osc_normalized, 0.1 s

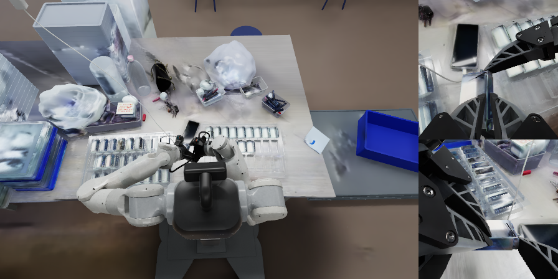R 334 94 140, 25 73 -64, 94 -35 -2, 72. L 329 107 153, 47 -26 -84, -36 -93 9, 6. Camera -164 -14 1232, 46 0 -89, -3 -100 -2

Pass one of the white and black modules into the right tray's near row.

[0.001, 0.006, 0.000, 0.000, 0.000, 0.000, 0.19, -0.002, 0.002, 0.001, 0.001, -0.001, -0.003, 0.47]
